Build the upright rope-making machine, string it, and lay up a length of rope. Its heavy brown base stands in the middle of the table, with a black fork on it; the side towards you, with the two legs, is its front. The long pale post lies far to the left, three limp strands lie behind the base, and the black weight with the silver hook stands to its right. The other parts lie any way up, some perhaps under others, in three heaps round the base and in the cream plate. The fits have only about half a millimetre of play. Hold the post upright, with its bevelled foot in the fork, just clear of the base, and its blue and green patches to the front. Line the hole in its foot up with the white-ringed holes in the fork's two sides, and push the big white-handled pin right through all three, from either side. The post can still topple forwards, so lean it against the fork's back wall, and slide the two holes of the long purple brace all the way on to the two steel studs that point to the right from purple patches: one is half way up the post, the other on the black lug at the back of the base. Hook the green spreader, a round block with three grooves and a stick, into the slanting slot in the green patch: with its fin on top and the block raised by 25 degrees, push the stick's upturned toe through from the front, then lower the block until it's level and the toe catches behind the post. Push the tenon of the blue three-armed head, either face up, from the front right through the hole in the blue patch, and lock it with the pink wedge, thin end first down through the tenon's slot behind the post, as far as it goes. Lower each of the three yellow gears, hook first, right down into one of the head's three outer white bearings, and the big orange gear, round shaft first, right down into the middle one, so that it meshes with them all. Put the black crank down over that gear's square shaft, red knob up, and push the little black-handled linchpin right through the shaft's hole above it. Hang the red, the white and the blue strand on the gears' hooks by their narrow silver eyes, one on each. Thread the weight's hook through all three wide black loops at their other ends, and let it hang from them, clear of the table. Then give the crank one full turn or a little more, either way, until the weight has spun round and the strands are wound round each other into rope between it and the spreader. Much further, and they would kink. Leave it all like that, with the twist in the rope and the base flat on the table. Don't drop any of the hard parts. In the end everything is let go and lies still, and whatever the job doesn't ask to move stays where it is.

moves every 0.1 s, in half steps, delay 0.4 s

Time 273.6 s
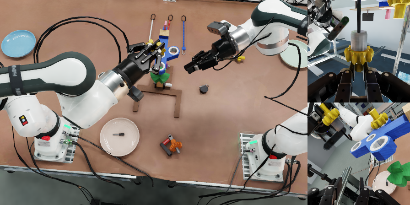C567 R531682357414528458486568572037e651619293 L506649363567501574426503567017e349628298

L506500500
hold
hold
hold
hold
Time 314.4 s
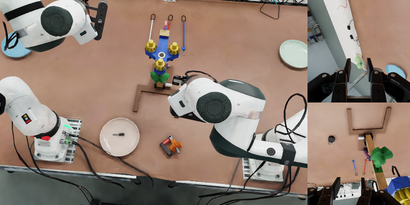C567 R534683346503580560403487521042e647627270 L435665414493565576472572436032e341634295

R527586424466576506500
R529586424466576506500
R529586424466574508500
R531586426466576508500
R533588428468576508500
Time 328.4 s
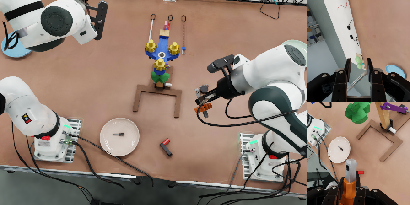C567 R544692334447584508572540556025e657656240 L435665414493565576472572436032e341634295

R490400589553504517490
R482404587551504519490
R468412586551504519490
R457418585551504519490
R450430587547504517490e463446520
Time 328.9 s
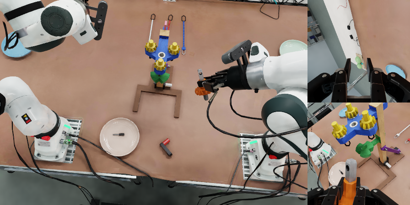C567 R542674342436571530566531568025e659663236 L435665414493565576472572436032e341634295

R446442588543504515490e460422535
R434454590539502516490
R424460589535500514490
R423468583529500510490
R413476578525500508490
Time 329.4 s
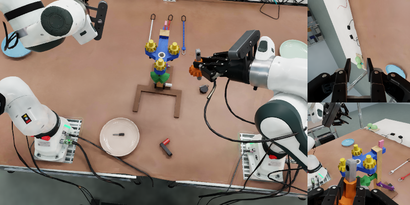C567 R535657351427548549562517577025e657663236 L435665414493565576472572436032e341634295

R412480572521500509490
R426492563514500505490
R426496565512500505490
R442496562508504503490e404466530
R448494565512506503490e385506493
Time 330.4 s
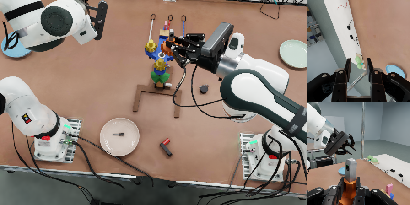C567 R511650366420519557558501582025e640639252 L435665414493565576472572436032e341634295

R510498529504506502490
R512502529504506500490
R514508533502506500490
R516512535502506500490
R518514535502506500490
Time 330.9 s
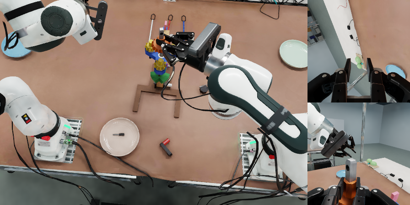C567 R505652369420515558558498581025e627644248 L435665414493565576472572436032e341634295

R520510537502508500490
R522504535502508500490
R522498533502508500490
R520496533502508500490
R520496533502508500490
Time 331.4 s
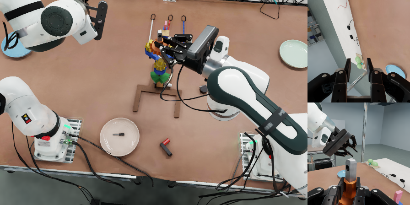C567 R504655368419515557557499582025e626646247 L435665414493565576472572436032e341634295

R520496533502508500490
R518498531502506500490
R513498521
R507498510
hold
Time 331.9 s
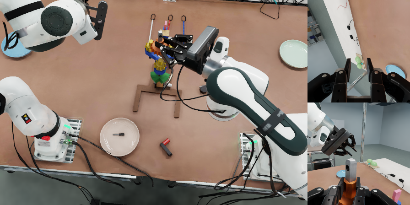C567 R505655370420515558559498581025e625647246 L435665414493565576472572436032e341634295

R500498494
R500498494
R500500496
hold
hold
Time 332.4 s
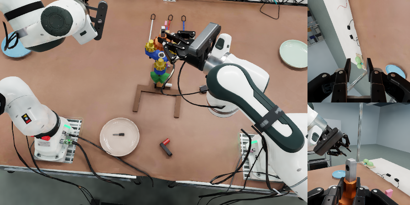C567 R507655373422514560561497579025e623648246 L435665414493565576472572436032e341634295

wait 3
R500506498
R502514498
R502516498
R502518498
R500520498500502502490
R500518496
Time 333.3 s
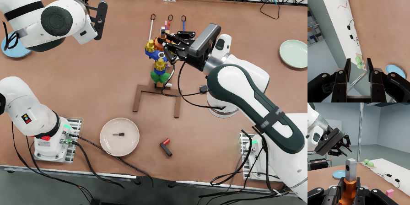C567 R506655373421514560560497580025e623648246 L435665414493565576472572436032e341634295

R498520496
R498518500
R498514502
R498510504
R498508506
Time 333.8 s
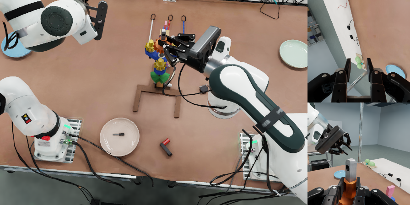C567 R507658372421513559560499580025e623649245 L435665414493565576472572436032e341634295

R496506506
R496506506
R496502506
R498500504
R498496500
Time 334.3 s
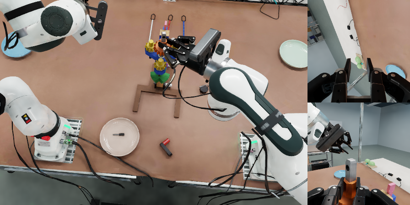C567 R507659371421513559560499580025e623651244 L435665414493565576472572436032e341634295

R498494498
R496494496
R496496498
R498498498
hold
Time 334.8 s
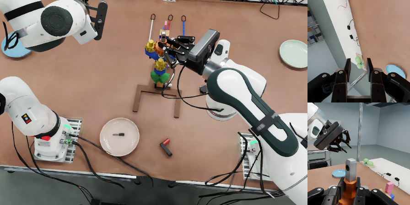C567 R507660373421513560561497579025e621652243 L435665414493565576472572436032e341634295

hold
hold
R500504500
R500506500500500498490
R500510500
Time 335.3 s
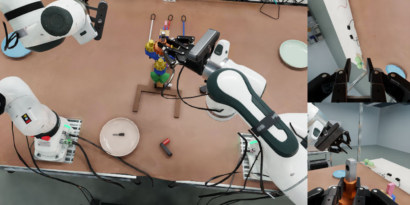C567 R507659372421513560561498580025e621652243 L435665414493565576472572436032e341634295

R500512500
R500514502
R502514502
R502514504
R504514504
R504512504
R504510504
R504508502
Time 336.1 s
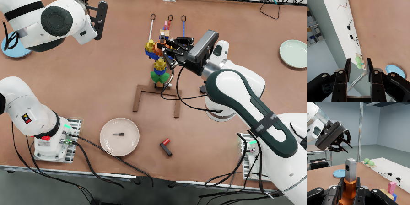C567 R506661372421514560560498580025e621652243 L435665414493565576472572436032e341634295

R504506502
R504506502
R504504500
R504502500
hold
hold
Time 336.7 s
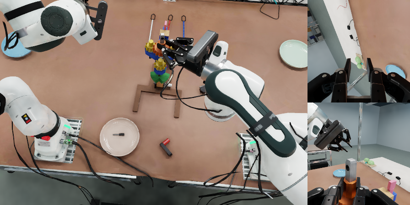C567 R506662372421514560561499579025e621652243 L435665414493565576472572436032e341634295

hold
hold
hold
hold
R500504500
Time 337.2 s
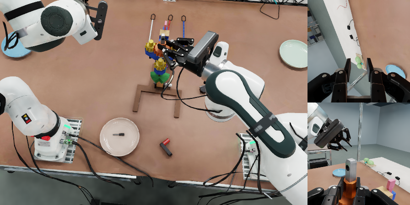C567 R507662372421514560561497579025e620653243 L435665414493565576472572436032e341634295

R500508500
R500512500
R500516500
R500520500
R500524500
R500520500
R500518500
R500518500
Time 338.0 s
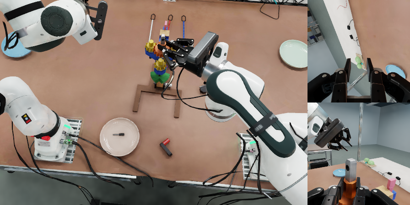C567 R507664372421514560560498580025e620654242 L435665414493565576472572436032e341634295

R500518500
R500520500
R500522500
R500522500
R500522500
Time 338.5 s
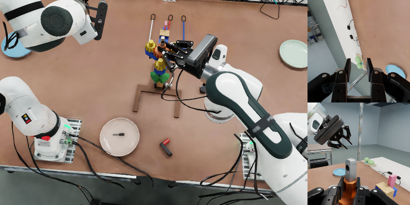C567 R507666372421513560560498580025e619655241 L435665414493565576472572436032e341634295

R500516500
R500510500
R502510500
R500510500
R500510500
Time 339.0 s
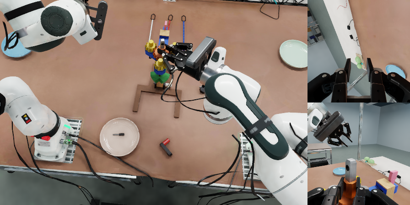C567 R507669372421513560560498580025e618657241 L435665414493565576472572436032e341634295

R500510500
R500510500
R500510500
R500510500
R500510500
R502510500
R502510500
R500504500 L480518493492492503500
R500500500500500500490 L461536484482484503500
R500500500500500500514 L444558468470476506500
R500500500500500500506 L435572456462472506500
R517496487500500500506 L440584442454472507500
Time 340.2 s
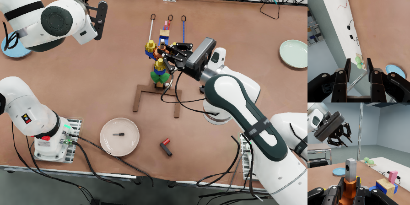C567 R507669372421513560560497580025e618658240 L435666414492565575472571435032e341634295

R534490474 L448590433450474507500
R555478456498498502500 L463596420446478505508
R574470441496496502500 L476600413444480502508
R573466451486484497500 L498602404442486500507
R564466468473474492500 L511604397442490498500
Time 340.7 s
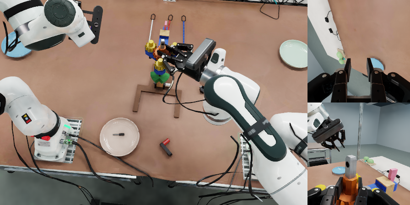C567 R507670372422514561561497579031e619658240 L425678406480579558481555419032e342633296

R549474489463466486500 L531604392441496494500
R532492504455460483500e628358624 L543606389441500492500
R519510515451458479500e599368630 L555606390443506488500
R511514519451458479500 L561606392447510485500
R511506517453460481500 L572604399451514481500
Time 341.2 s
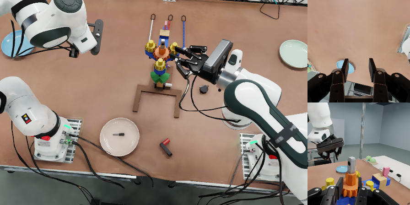C567 R520662364418517554555500584031e638653241 L423697386476595520492518402040e344630300

R511496515457462481500 L580606405454516477500
R511486515459464483500 L586606410458520475500
R509480517461464482500 L591606412460522473500
R510478525461464482500 L593608416466524470500
R510480535461464480500 L593610420468524468500
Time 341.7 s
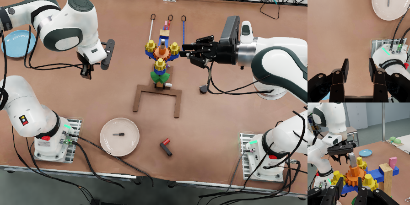C567 R526663365410538522532521592031e653637256 L436715366487598487486485402040e347625310

R513482545461464479500 L591614424474526468500
R513484553461466479500 L590616428478528465500
R516486557461466479500 L590620432484530465500
R518488561463466478500 L588622434488530465500e632480560
R510498559473476482500 L588622434494530464500
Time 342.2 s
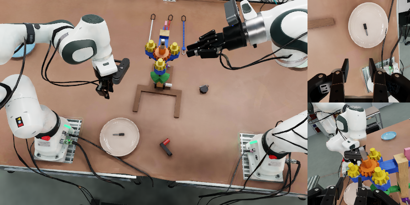C567 R530659361412547493513540591031e653630266 L454731352503595467468470410040e354621321

R504506558485486485500 L586624436498530464500
R497514550493496488500 L588620436500530464500
R498516538499498490500 L592616438502528464500
R502514532501500490500 L602606435500526464500
R504514532501502490500 L606600435500524464500
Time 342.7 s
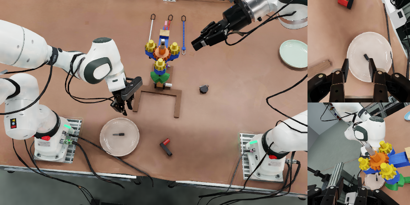C567 R533654363420548464499559581031e648621283 L473750339521587455445473421040e375617332

R502512530501502492500 L612588431496520464500
R498510526 L615576422492516462500
R495508518 L602558429490512467500
R495504510 L586544438490510473500
R496502502 L552528461493506484500
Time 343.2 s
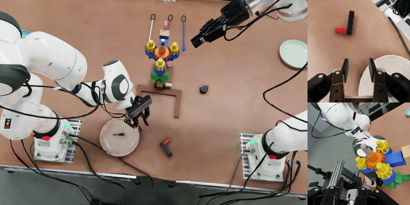C567 R533655366422551462500560580031e646620288 L492767326537577448427489432040e404621332

L523514480495504492500
R502498496 L501504492
R502498496 L490498497
R504498496 L486496497
R504498496 L486498497
